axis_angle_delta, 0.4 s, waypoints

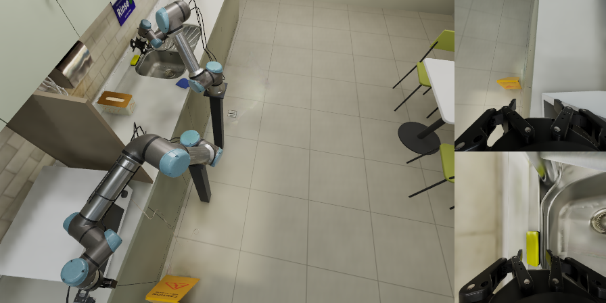R 714 -497 82, 53 1 -85, -85 -1 -53, 58. L 170 1077 186, 13 18 -98, 98 9 15, 88. Camera -353 928 1293, 10 -47 -87, -98 -21 0

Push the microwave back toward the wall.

right position: 0.0 0.0 0.0; rotation: -0.19 0.01 -0.98 0.1; gripper: 5.8
left position: -0.1 -0.2 -0.5; rotation: 0.58 -0.75 0.31 0.2; gripper: 8.8
